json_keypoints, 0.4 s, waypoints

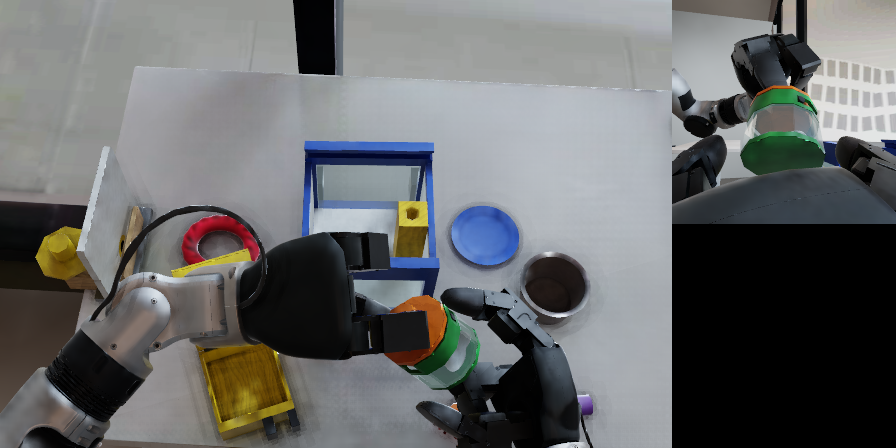R 235 -75 161, 22 88 42, 97 -24 0, 80, tips -22 36 129, -23 129 123, -50 42 51. L 242 -41 198, 29 -76 -58, -45 -64 62, 25, tips -6 59 121, -2 94 123, 41 35 57. Camera 6 4 773, 49 1 -87, 1 -100 -1
{"right": {"points": [208.2, -180.1, 109.7, 185.9, -62.4, 160.4, 283.1, -86.8, 160.7], "thumb": [-21.7, 36.4, 129.3], "index": [-23.1, 128.8, 123.3], "middle": [-49.7, 42.0, 51.5]}, "left": {"points": [207.5, 50.7, 266.9, 231.9, -55.4, 211.6, 252.3, -26.4, 183.4], "thumb": [-5.7, 58.7, 120.7], "index": [-2.1, 94.3, 123.3], "middle": [41.3, 34.9, 57.2]}}

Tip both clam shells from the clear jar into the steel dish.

{"right": {"points": [208.4, -176.6, 113.9, 205.8, -63.9, 164.7, 263.6, -78.4, 164.8], "thumb": [-18.8, 50.8, 130.2], "index": [-20.7, 117.9, 124.1]}, "left": {"points": [207.5, 50.7, 267.0, 237.6, -47.3, 203.9, 246.7, -34.5, 191.4], "index": [-2.0, 94.5, 123.4]}}
